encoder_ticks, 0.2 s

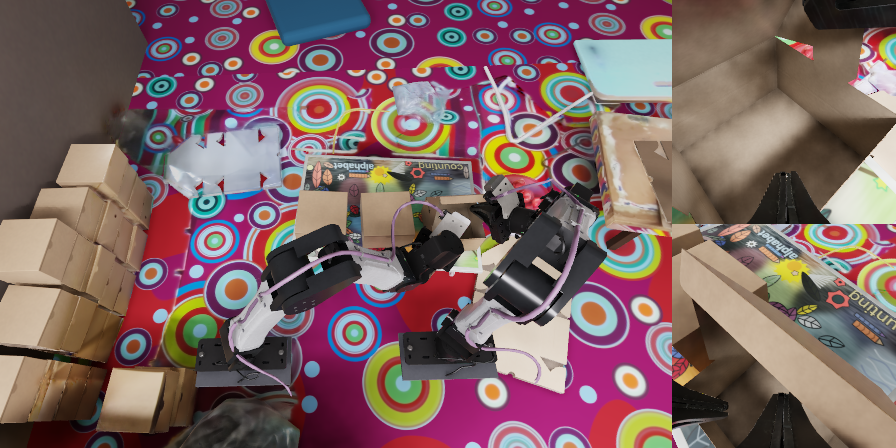R joints -44 91 55 -53 -57 -90, 285 -312 146, 59 59 -55, 71 -70 2, 0. L joints -70 123 69 23 -25 -15, 255 -260 83, 66 -58 -48, -65 -76 1, 0. Camera -138 8 919, 46 0 -89, -3 -100 -2
1545,3085,2674,1447,1400,1023,0,1255,3449,2830,2306,1761,1874,0

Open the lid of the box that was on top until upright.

1573,3056,2670,1563,1363,1195,0,1255,3449,2834,2290,1765,1873,0
